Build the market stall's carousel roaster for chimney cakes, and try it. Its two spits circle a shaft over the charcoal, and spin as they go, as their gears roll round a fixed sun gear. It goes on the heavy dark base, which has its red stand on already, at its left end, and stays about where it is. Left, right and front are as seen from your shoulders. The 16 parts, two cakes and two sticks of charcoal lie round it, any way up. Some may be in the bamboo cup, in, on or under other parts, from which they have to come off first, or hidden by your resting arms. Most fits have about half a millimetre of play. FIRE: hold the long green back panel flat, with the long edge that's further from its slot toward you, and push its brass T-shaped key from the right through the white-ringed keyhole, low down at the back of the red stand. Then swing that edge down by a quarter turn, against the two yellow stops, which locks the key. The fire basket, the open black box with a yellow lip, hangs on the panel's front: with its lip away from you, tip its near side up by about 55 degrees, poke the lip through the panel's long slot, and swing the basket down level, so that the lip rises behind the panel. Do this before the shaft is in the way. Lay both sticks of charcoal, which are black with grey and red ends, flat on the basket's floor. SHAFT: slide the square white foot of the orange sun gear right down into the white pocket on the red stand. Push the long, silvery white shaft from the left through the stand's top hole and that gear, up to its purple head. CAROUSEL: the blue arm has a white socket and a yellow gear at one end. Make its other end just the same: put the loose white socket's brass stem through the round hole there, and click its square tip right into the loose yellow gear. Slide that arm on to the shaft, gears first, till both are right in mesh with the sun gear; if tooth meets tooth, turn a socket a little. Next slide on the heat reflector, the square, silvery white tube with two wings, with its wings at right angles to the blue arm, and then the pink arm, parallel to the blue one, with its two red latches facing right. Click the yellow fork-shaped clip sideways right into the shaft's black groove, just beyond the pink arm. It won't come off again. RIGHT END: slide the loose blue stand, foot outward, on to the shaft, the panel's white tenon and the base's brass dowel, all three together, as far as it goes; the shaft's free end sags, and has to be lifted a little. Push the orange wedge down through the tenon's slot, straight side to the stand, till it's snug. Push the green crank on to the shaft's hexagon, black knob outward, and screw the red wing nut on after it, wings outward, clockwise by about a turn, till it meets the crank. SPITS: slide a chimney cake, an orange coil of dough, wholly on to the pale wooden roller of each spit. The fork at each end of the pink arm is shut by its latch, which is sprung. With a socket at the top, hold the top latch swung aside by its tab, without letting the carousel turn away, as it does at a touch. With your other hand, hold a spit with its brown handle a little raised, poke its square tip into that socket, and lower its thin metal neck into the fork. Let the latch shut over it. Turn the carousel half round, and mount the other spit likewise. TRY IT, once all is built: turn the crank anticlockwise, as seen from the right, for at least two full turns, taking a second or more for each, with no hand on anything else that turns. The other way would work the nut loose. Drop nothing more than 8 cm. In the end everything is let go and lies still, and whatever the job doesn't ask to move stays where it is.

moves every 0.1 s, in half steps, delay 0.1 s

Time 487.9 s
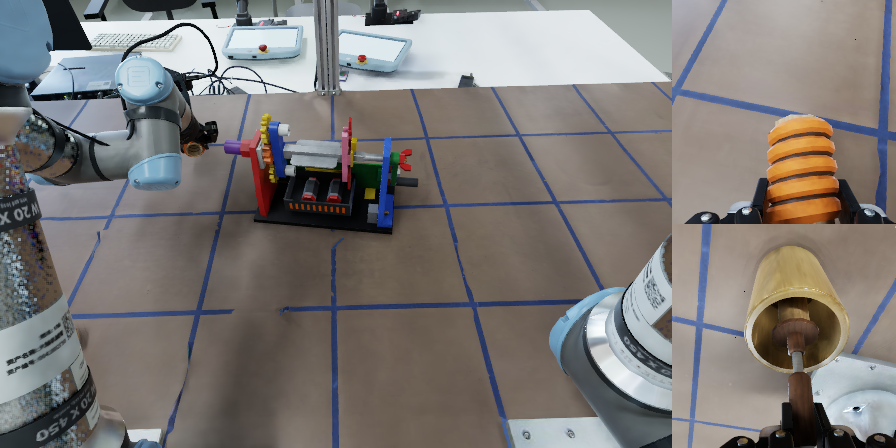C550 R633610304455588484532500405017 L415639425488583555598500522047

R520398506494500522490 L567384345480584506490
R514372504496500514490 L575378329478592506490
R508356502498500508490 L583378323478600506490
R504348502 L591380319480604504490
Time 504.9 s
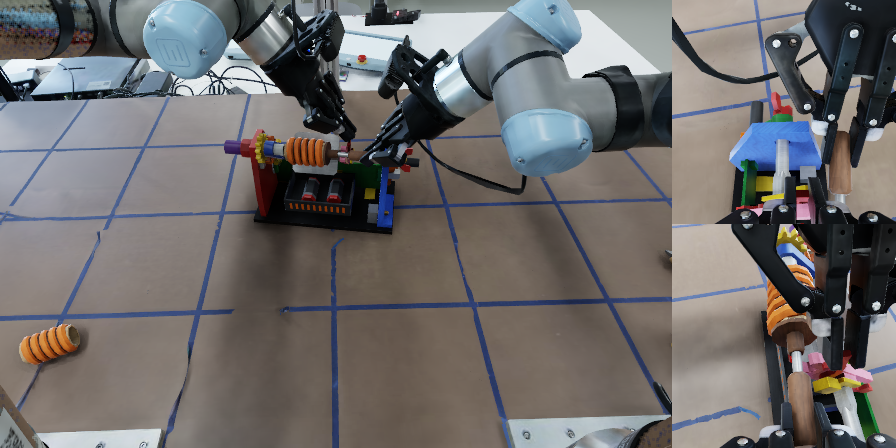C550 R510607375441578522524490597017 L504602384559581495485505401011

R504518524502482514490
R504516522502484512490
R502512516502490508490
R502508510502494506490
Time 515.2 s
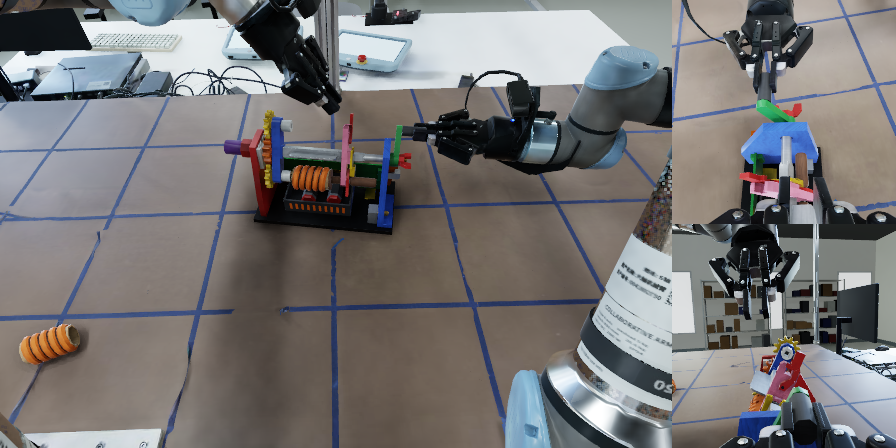C550 R531604389401500515515500599017 L498588385559581496485506401019

R492496472
R496498484
R496500490
R498500494
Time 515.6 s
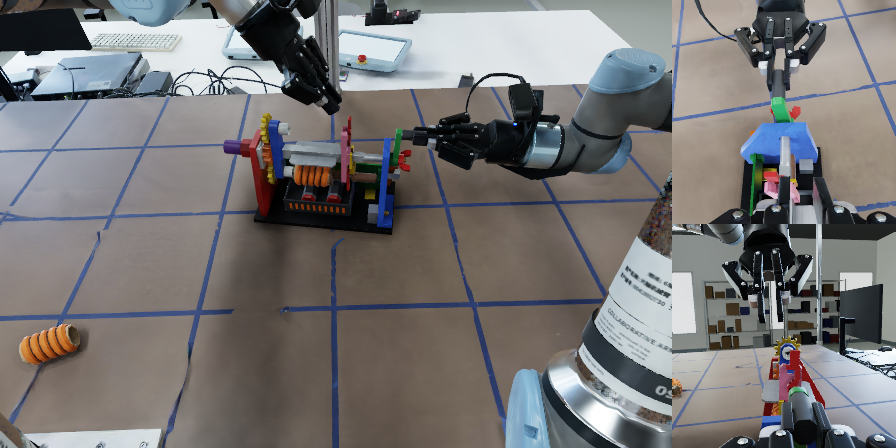C550 R531603386401500514514501599017 L498588385559581496485506401019

R498500496
R498500496
hold
hold
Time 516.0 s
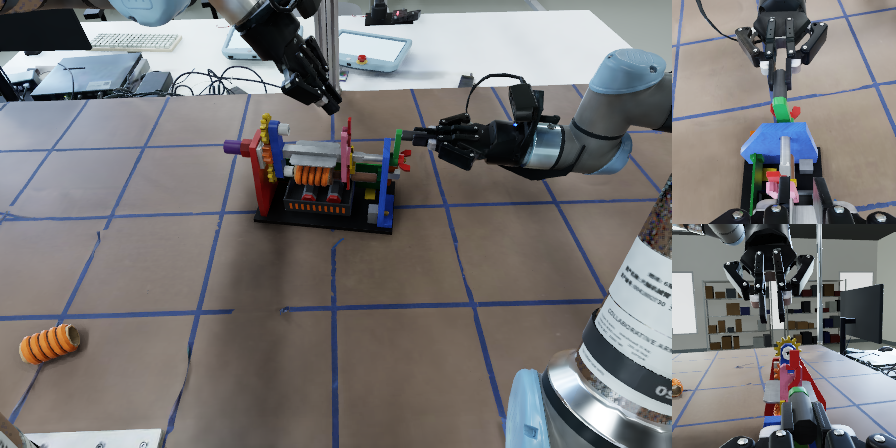C550 R531603385401500514514501599017 L498588385559581496485506401019

hold
hold
R498500498500500500516 L478508486500496498540
R498500498500500500516 L456516474500494496540
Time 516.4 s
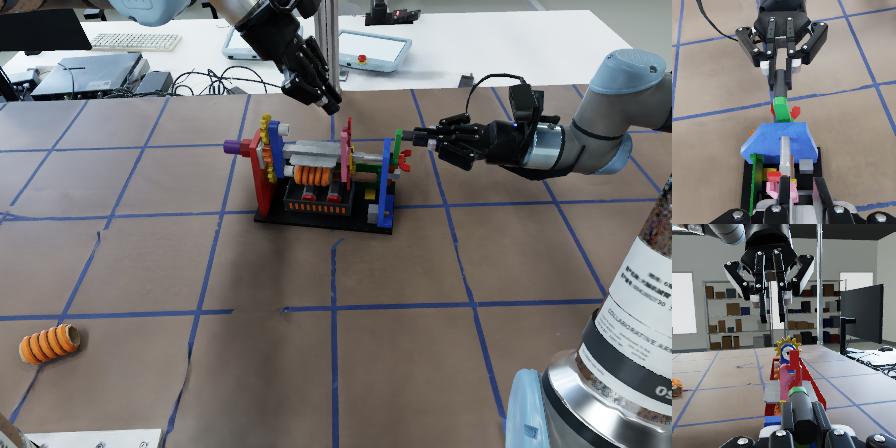C550 R531603385401500514514501599017 L498588384559581496485505401019

R498500498500500500516 L426526455500490496540
R498500498500500500516 L402534443500488494540
R498500498500500500510 L375544425500484492539
L353554413500480492524
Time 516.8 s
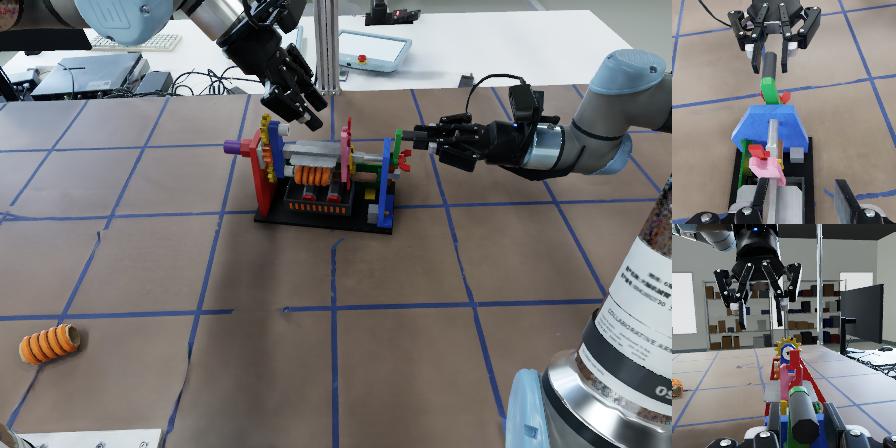C550 R531603385401500514514501599033 L490592380560580497489505401053

R516500496 L339560401500478490512
R536500494 L331564393500476490512
R574498489 L327566389502476490500
R604498483 L325568387502476490500
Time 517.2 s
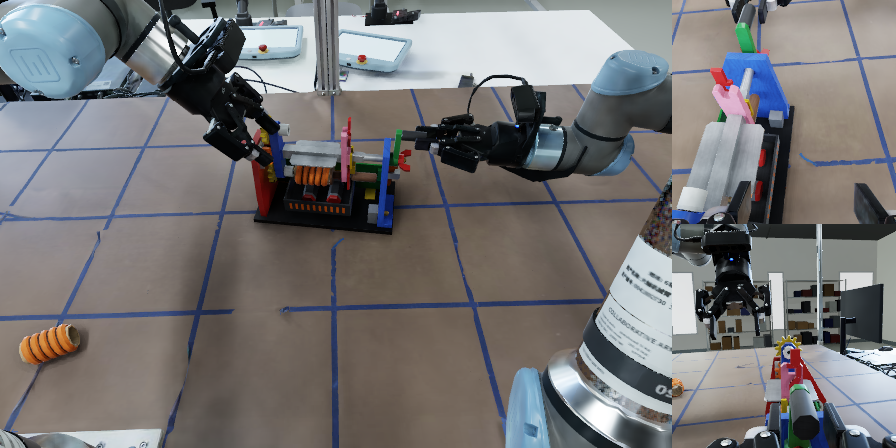C550 R533603385401500514514501599033 L468600367563577503499505400071

R630498465494506492509 L325568387500476490500
R646500449490512484509 L323570387500474490500
R663500427484518476509 L323570387500474488500
R675502409478524470509 L323570387500474488500
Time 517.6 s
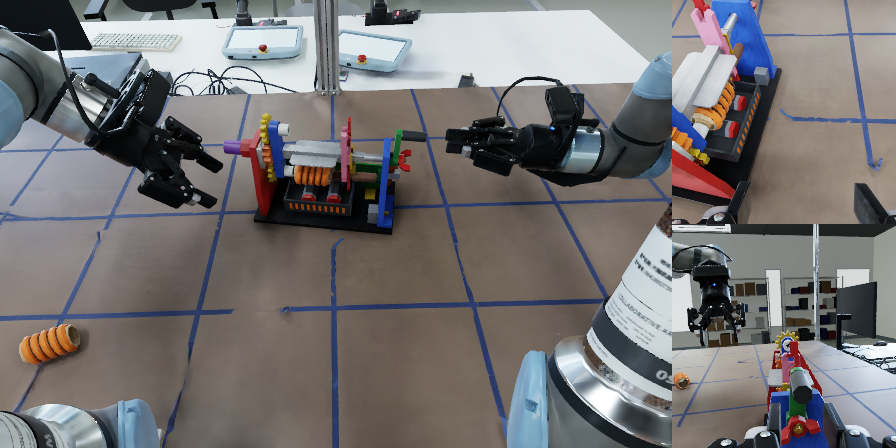C550 R547603381401502516516502599036 L449607355565575509508505400071

R685504397474530466500 L323570389500476488500
R691504392472532464500 L321568389500476490500
R695506388472536462500 L321568389500476490500
R695506386472536462500 L321568387500476490500
